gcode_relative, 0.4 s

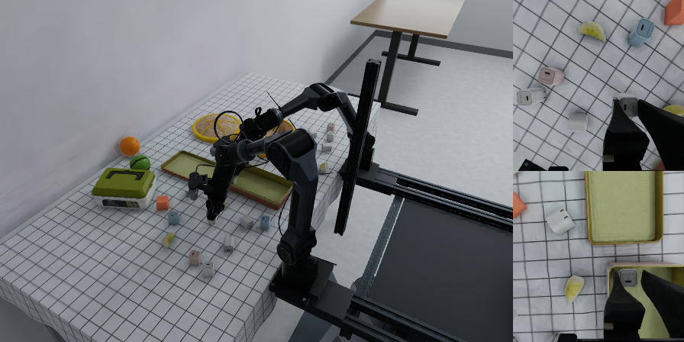R 352 49 48, 32 -1 -95, -6 -100 -1, 35. L 301 259 67, 24 17 -95, 53 -85 -2, 29. Camera -213 932 875, 37 -70 -61, -88 -47 1

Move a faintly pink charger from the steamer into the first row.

T1 G91 G1 X20.8 Y-68.4 Z41.1 A-0.6 B1.2 C1.1 S39.1
T2 G91 G1 X15.4 Y-52.0 Z17.2 A0.2 B0.1 C-9.3 S17.3
